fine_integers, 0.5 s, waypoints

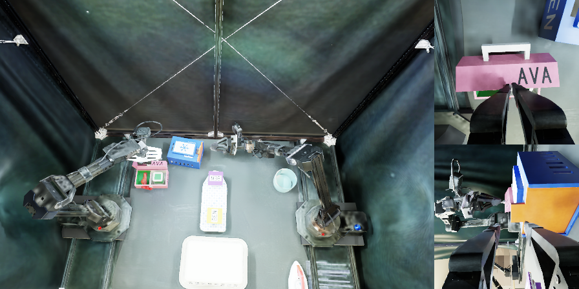R 318 13 112, -3 100 1, 0 1 -100, 27. L 219 293 144, 16 -1 -99, 3 -100 2, 0. Camera -220 6 1255, 43 -1 -90, 2 -100 2
31779,1270,11226,-15655,-262,251,2668,21906,29328,14405,31155,537,2547,0

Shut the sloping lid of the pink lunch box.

31765,1262,11213,-15646,-257,244,2598,15568,29340,10888,31255,400,2311,0
